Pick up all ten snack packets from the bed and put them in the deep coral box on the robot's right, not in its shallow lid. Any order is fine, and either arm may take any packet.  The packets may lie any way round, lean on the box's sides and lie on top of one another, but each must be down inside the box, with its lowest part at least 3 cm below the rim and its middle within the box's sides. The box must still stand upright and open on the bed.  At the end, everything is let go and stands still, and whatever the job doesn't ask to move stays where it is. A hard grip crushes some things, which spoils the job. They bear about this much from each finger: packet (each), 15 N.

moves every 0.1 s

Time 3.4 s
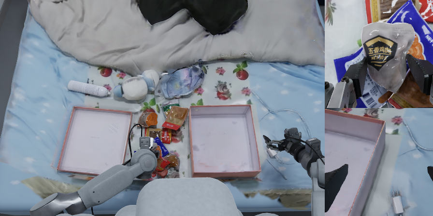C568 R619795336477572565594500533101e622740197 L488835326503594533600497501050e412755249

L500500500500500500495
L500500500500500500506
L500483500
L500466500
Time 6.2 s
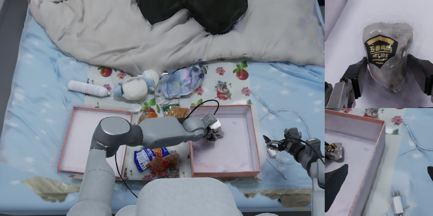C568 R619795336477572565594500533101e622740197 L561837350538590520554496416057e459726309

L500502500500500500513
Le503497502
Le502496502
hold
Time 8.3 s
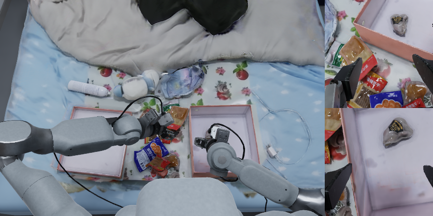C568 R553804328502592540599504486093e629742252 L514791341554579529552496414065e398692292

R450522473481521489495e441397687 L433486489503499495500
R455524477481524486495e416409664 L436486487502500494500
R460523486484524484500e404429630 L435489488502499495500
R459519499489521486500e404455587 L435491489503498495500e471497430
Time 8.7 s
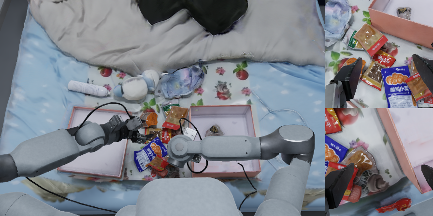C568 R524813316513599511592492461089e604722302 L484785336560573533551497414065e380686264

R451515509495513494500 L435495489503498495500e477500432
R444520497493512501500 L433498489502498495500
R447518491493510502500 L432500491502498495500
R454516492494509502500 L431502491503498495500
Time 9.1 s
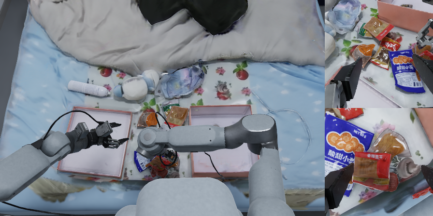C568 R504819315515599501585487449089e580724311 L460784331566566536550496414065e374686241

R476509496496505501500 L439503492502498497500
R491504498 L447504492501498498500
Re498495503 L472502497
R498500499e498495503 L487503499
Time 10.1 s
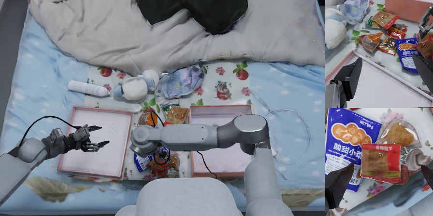C568 R500820315514599498584486447089e575725311 L443785329567564538552496415065e373685232

hold
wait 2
R499514499500500500505
R498527499500499500506
R501536497
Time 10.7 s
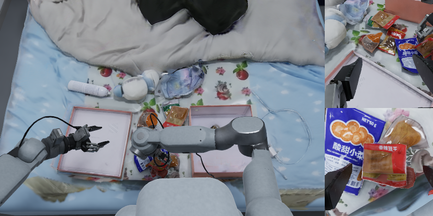C568 R499826314514599498584487447093e574727309 L443785329567564538552496415065e373685232

R502535498
R502529499
R502524499
R502517499500499499495
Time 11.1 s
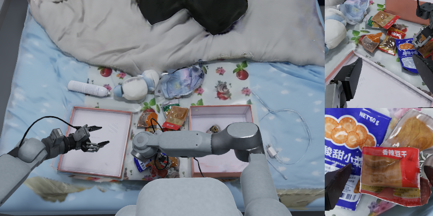C568 R499837314514599498584487448094e572732307 L443785329567564538552496415065e373685232

R502514499500499499495
R501508500500500500492e500509494
R501504500500500500492e502507495
R501501498499501500492
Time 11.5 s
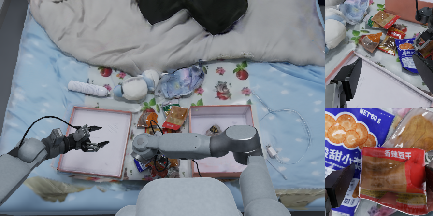C568 R499839314514599498585487448084e571735305 L443785329567564538552496415065e373685232

R502501500500500500492
R502501500500500500492
R503501500500500500492
R501501500500500500492
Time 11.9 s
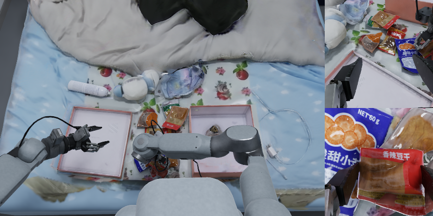C568 R499840314514599498584487448074e572735305 L443785329567564538552496415065e373685232

R500500500500500500492
R500500500500500500492
R500500500500500500492
R500500500500500500492
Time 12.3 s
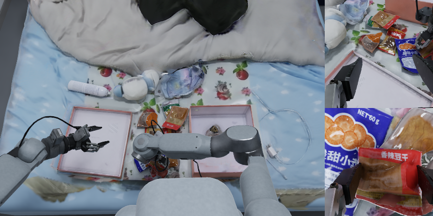C568 R499840314514599498585487448067e572735305 L443785329567564538552496415065e373685232

R500500500500500500492
R500500500500500500492
R500500500500500500495
R500481500500500500506
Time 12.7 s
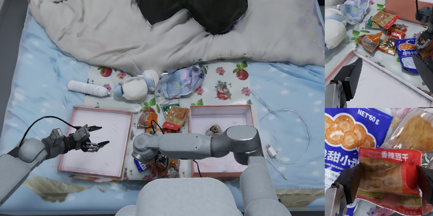C568 R500839314515599498584486448066e572734306 L443785329567564538552496415065e373685232

R500462500
R502442503
R506433503
R524438505
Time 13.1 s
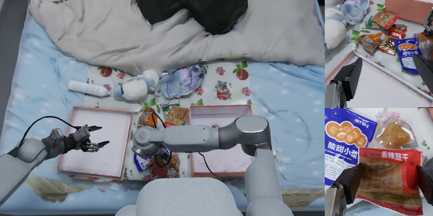C568 R502818313514599497584486448066e579724310 L443785329567564538552496415065e373685232

R540446506
R559467506
R564482504
R569495502
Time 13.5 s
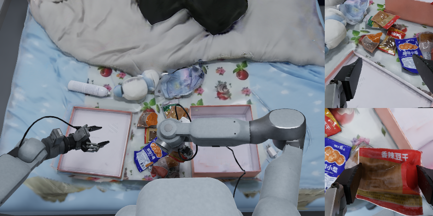C568 R525806316514599498584487448066e601711309 L443785329567564538552496415065e373685232

R568497503
R569498503
R569498504
R569499503
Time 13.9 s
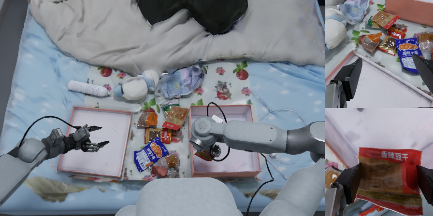C568 R553806317514599498585487449066e624704295 L443785329567564538552496415065e373685232

R569499504e547488453
R568502503e541490451
R567507502
R555527498
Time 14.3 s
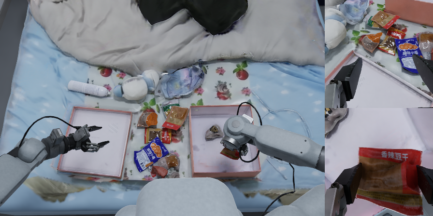C568 R579808320514599499585488449066e639700278 L443785329567564538552496415065e373685232

R544546495
R524557489
R513558489
R503547491e491528503
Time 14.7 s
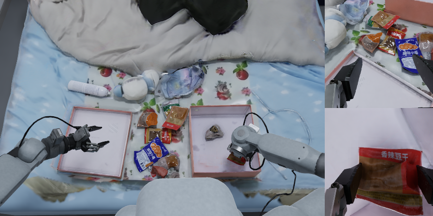C568 R588826318514599499585488448066e640704275 L443785329567564538552496415065e373685232

R503537492e493525499
R500525496
R499519498
R500510500500501500516
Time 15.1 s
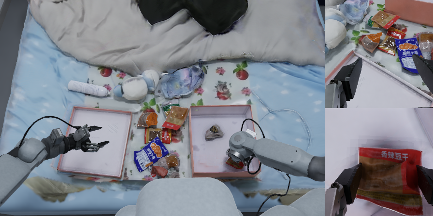C568 R588838316514599498585487448066e638711275 L443785329567564538552496415065e373685232

R501506499500500499516
R500502500500500500512
hold
hold
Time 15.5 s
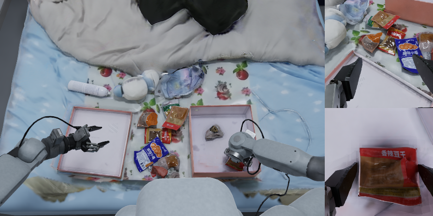C568 R588839316514599498585487448081e637712275 L443785329567564538552496415065e373685232

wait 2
R500483502
R500467503
R494448508501498500500
R488439509502495501500
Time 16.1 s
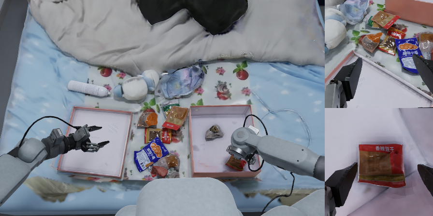C568 R588825316515599497585486449081e640707273 L443785329567564538552496415065e373685232

R471442506504486502500e507487493
R458449502504479502500e502493499
R445468493504474504495
R442481493505472504495
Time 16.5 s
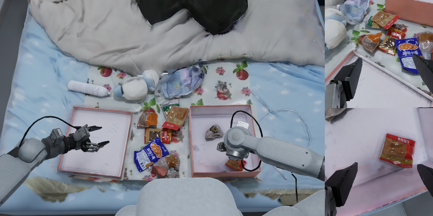C568 R576810316513599506595490471080e641704272 L443785329567564538552496415065e373685232

R440492488504471504493
R440496488504470504495
R442499487503471504494
R442500486502471505500
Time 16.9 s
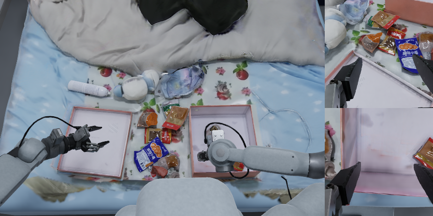C568 R551808311501599515599496516071e634708281 L443785329567564538552496415065e373685232

R441502486502471505495
R442504487502471505500
R439509487501471505500
R440513488500472504500
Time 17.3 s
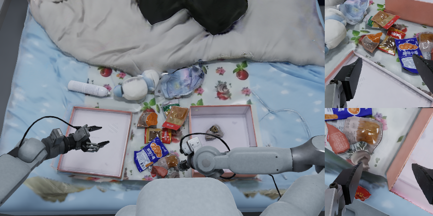C568 R527810307487598515583502555068e625713291 L443785329567564538552496415065e373685232

R440518490500474504500
R442521492500475504500
R451520493500479503500
R460517495500483502500
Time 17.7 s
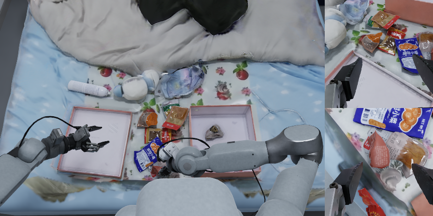C568 R506817304478597509560507579068e611718300 L443785329567564538552496415065e373685232

R479510497500491501500e479495516
R494504500e490492510
R501500503
R499499502
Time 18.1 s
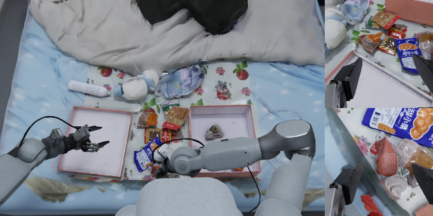C568 R503819303477597508556507582068e606718304 L443785329567564538552496415065e373685232

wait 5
R501513499503501498495
R502527499507502495495
R503535494505501495500e476512507
R502535494503501496500e477507508
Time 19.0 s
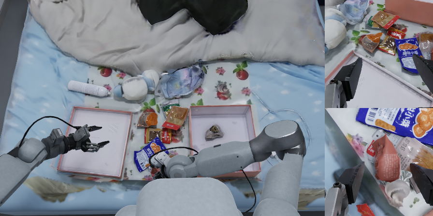C568 R502827302481597514558500581063e601721305 L443785329567564538552496415065e373685232

R503528501502500497500
R502523501
R502517500500500500495
R502514499500500500495e491497505
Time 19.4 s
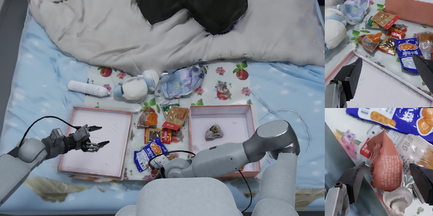C568 R503837303483597516558497581061e596723306 L443785329567564538552496415065e373685232

R501508498500500500492e492495506
R501502501501500499492
R501500501500500500492
R500500500500500500492
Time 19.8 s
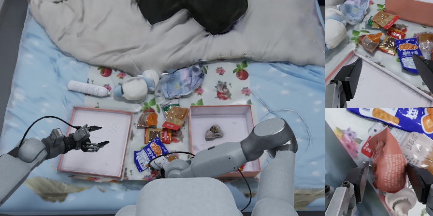C568 R503838302483597516558497581051e594722307 L443785329567564538552496415065e373685232

R501500501500500500492
R501500502501500500492
R501500501500500500492
R501500500500500500492
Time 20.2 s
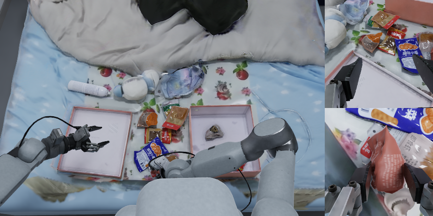C568 R503838303483597516558497581042e594722307 L443785329567564538552496415065e373685232

R501500500500500500492
R500500500500500500492
R500500500500500500492
R500500500500500500492
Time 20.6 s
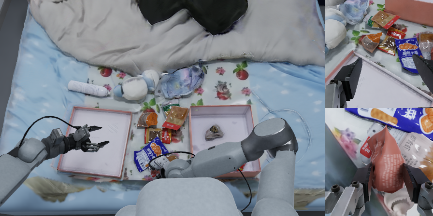C568 R503838303483597516558497581039e595722307 L443785329567564538552496415065e373685232

R500500500500500500495
R500482500500500500506
R500465500
R496444501
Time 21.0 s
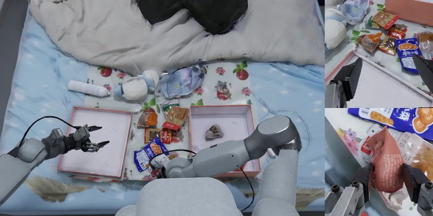C568 R504830303484597516559497581039e597717308 L443785329567564538552496415065e373685232

R496435501
R499431506
R504432511e513450508
R518449528e524446501
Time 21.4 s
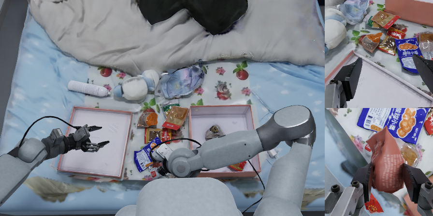C568 R506805305483597515558498581039e604703310 L443785329567564538552496415065e373685232

R530466543
R543486552
R543495553e531469482
R545500554e525471484
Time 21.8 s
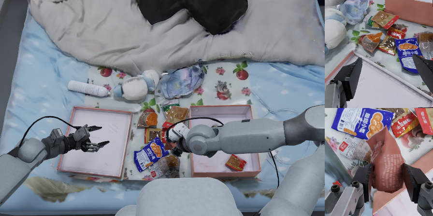C568 R520799323482597515557498582039e617689304 L443785329567564538552496415065e373685232

R546499555
R547500555
R547500555
R547501556e504477495
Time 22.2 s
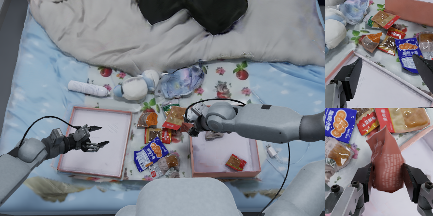C568 R537799343481597515557498582039e623682299 L443785329567564538552496415065e373685232

R547501556e499480499
R541517551
R533534545
R518555523
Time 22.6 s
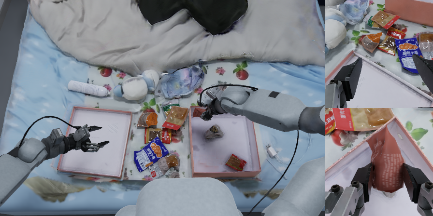C568 R551807362482597517558497581039e620681301 L443785329567564538552496415065e373685232

R506565509e474529521
R497564498e473530519
R498557498
R499543500
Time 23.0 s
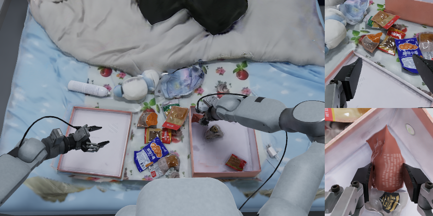C568 R550830363482597516558497581039e612692307 L443785329567564538552496415065e373685232

R498534499
R499524501
R498519500
R498511500500500500516
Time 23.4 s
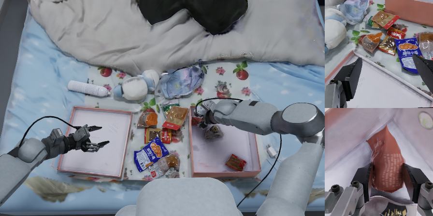C568 R550839363483597516559497581041e608698309 L443785329567564538552496415065e373685232

R498506499500500500516
R498502500500500500512e494497504
R498501500e494497504
hold
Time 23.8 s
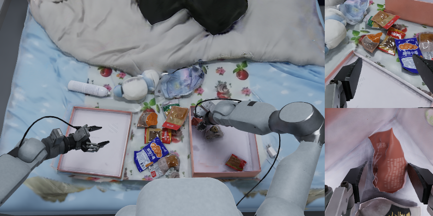C568 R550840362483597516559497581054e606698310 L443785329567564538552496415065e373685232

hold
hold
hold
hold
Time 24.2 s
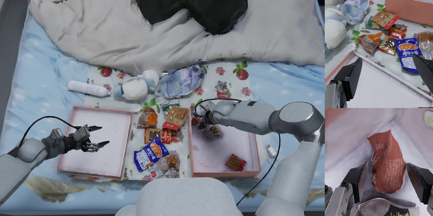C568 R550840363483597516559497581054e607697310 L443785329567564538552496415065e373685232

hold
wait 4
R501482499
R502465498
R502445498500499500500
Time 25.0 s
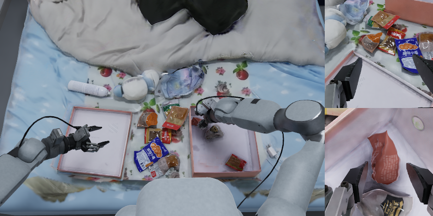C568 R551831362484597516559496581054e610691308 L443785329567564538552496415065e373685232

R500436494
R489436484500491501505
R479442474500484501505
R467462461500476501511
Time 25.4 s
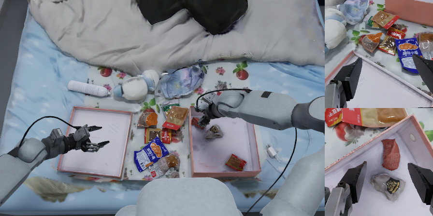C568 R546808356481597514545496589059e615676305 L443785329567564538552496415065e373685232

R460477456500471501508
R457494449499469500513e474477513
R456499451499469500509e467482517
R460512450499470499510
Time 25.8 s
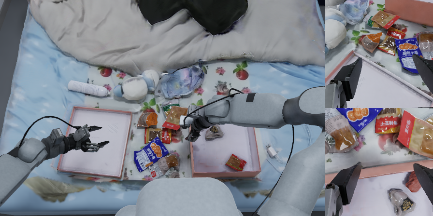C568 R529805340476597505504496600073e606669309 L443785329567564538552496415065e373685232

R460520452499472499506
R462533451498475499500
R465541453499478500500
R474540461499483500500
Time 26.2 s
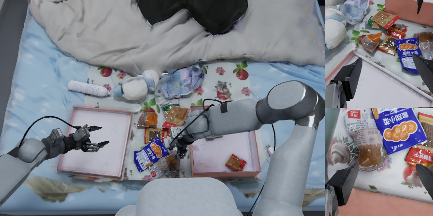C568 R514817323476597497470496595077e592674316 L443785329567564538552496415065e373685232

R479535467499486500500e479535509
R489520484499492500500e492523504
R496508492
hold
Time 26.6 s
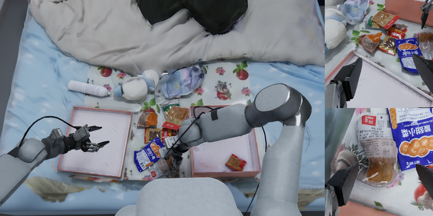C568 R511824318477597494461497592077e587682318 L443785329567564538552496415065e373685232

hold
R499500498
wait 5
R500514499499501499500
R500527498
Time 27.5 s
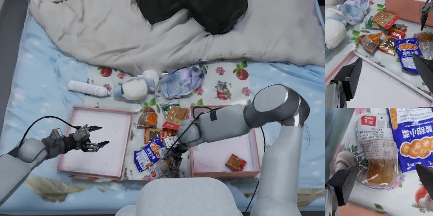C568 R510827317477597493461498592077e586685318 L443785329567564538552496415065e373685232

R500535498498501499500
R501535500e502537497
R502529502e507534495
R501523500
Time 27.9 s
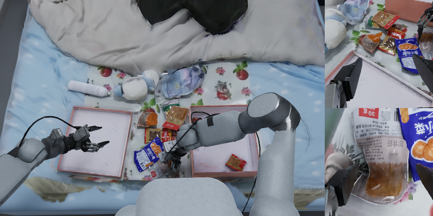C568 R510839316478597491462499592077e586696318 L443785329567564538552496415065e373685232

R500516502500501500495
R500513502500501500495
R500507502500501500492e504510497
R500503502501500500492e505507497
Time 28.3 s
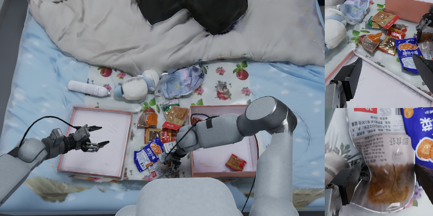C568 R510843317478597492462499593070e585701317 L443785329567564538552496415065e373685232

R499500501500501500492
R500500501500501500492
R501500501500500500492
R501500501500500500492
